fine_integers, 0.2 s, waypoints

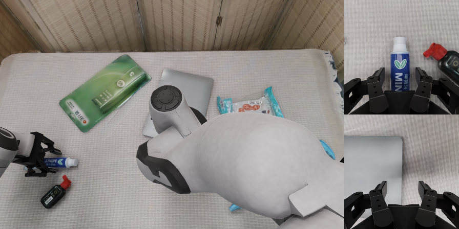R 415 -9 75, 6 -1 -100, -97 22 -6, 54. L 338 399 36, -2 -36 -93, -100 0 2, 53. Camera 152 -39 863, 41 4 -91, 2 -100 -3
41494,-857,7517,-19319,24271,-624,5390,33840,39937,3646,20175,-20084,3542,5327

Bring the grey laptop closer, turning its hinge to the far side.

41209,-2128,7713,-19253,24648,-1176,5366,34220,41781,2846,20342,-20273,3567,5782
